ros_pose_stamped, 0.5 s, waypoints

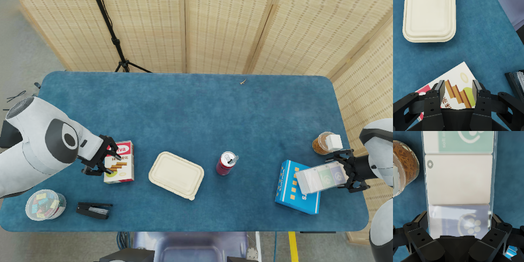R 424 -494 76, 2 31 -95, -94 -31 -12, 85. L 370 305 128, -11 -32 -94, -94 33 0, 41. Camera 209 17 840, 40 1 -92, 9 -100 2
right_pose: {position: {x: 0.4237, y: -0.4937, z: 0.0757}, orientation: {x: -0.805, y: 0.572, z: 0.080, w: 0.133}}
right_gripper: {position: 0.0850}
left_pose: {position: {x: 0.3704, y: 0.3053, z: 0.1281}, orientation: {x: 0.570, y: -0.803, z: 0.102, w: 0.141}}
left_gripper: {position: 0.0413}

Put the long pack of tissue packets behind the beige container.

right_pose: {position: {x: 0.4211, y: -0.4914, z: 0.0751}, orientation: {x: -0.804, y: 0.571, z: 0.081, w: 0.141}}
right_gripper: {position: 0.0847}
left_pose: {position: {x: 0.3702, y: 0.3058, z: 0.1279}, orientation: {x: 0.571, y: -0.802, z: 0.100, w: 0.143}}
left_gripper: {position: 0.0415}
